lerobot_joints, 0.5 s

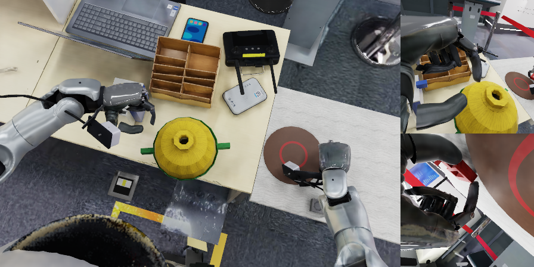R joints -35 -31 53 -44 65 -12 12, 462 -420 16, 16 -47 -87, 95 32 0, 33, tips 67 127 81, 21 160 113, 8 114 53, -11 115 52, -33 111 53. L joints -43 31 -50 -88 -16 -22 -23, 361 108 250, -33 -64 -70, -53 74 -42, 25, tips 46 -113 93, 15 -139 115, -6 -101 57, -21 -103 55, -45 -99 55. Camera 157 -85 1002, 28 7 -96, 26 -97 0
{"right_j1.pos": -34.8, "right_j2.pos": -31.3, "right_j3.pos": 53.2, "right_j4.pos": -44.4, "right_j5.pos": 65.2, "right_j6.pos": -12.1, "right_j7.pos": 12.5, "right_grip.pos": 37, "right_thumb_x.pos": 67.2, "right_thumb_y.pos": 127.0, "right_thumb_z.pos": 80.9, "right_index_x.pos": 20.6, "right_index_y.pos": 160.4, "right_index_z.pos": 113.4, "right_middle_x.pos": 8.1, "right_middle_y.pos": 113.6, "right_middle_z.pos": 53.4, "right_ring_x.pos": -11.3, "right_ring_y.pos": 114.6, "right_ring_z.pos": 52.1, "right_little_x.pos": -33.5, "right_little_y.pos": 110.8, "right_little_z.pos": 52.5, "left_j1.pos": -42.7, "left_j2.pos": 30.9, "left_j3.pos": -50.0, "left_j4.pos": -87.9, "left_j5.pos": -15.9, "left_j6.pos": -22.5, "left_j7.pos": -22.8, "left_grip.pos": 30, "left_thumb_x.pos": 45.8, "left_thumb_y.pos": -112.7, "left_thumb_z.pos": 92.6, "left_index_x.pos": 15.2, "left_index_y.pos": -139.3, "left_index_z.pos": 114.6, "left_middle_x.pos": -6.0, "left_middle_y.pos": -100.7, "left_middle_z.pos": 57.4, "left_ring_x.pos": -21.1, "left_ring_y.pos": -103.2, "left_ring_z.pos": 55.5, "left_little_x.pos": -44.7, "left_little_y.pos": -99.3, "left_little_z.pos": 55.4}

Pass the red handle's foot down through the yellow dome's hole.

{"right_j1.pos": -32.6, "right_j2.pos": -36.2, "right_j3.pos": 54.1, "right_j4.pos": -48.6, "right_j5.pos": 65.5, "right_j6.pos": -16.0, "right_j7.pos": 8.1, "right_grip.pos": 0, "right_thumb_x.pos": 67.2, "right_thumb_y.pos": 127.0, "right_thumb_z.pos": 80.9, "right_index_x.pos": 20.6, "right_index_y.pos": 160.4, "right_index_z.pos": 113.4, "right_middle_x.pos": 8.1, "right_middle_y.pos": 113.6, "right_middle_z.pos": 53.4, "right_ring_x.pos": -11.3, "right_ring_y.pos": 114.7, "right_ring_z.pos": 52.1, "right_little_x.pos": -33.5, "right_little_y.pos": 110.8, "right_little_z.pos": 52.5, "left_j1.pos": -42.7, "left_j2.pos": 30.9, "left_j3.pos": -50.0, "left_j4.pos": -87.9, "left_j5.pos": -15.9, "left_j6.pos": -22.5, "left_j7.pos": -22.8, "left_grip.pos": 32, "left_thumb_x.pos": 45.2, "left_thumb_y.pos": -113.2, "left_thumb_z.pos": 91.9, "left_index_x.pos": 15.2, "left_index_y.pos": -138.7, "left_index_z.pos": 114.5, "left_middle_x.pos": -6.0, "left_middle_y.pos": -100.7, "left_middle_z.pos": 57.4, "left_ring_x.pos": -21.1, "left_ring_y.pos": -103.2, "left_ring_z.pos": 55.4, "left_little_x.pos": -44.7, "left_little_y.pos": -99.3, "left_little_z.pos": 55.4}
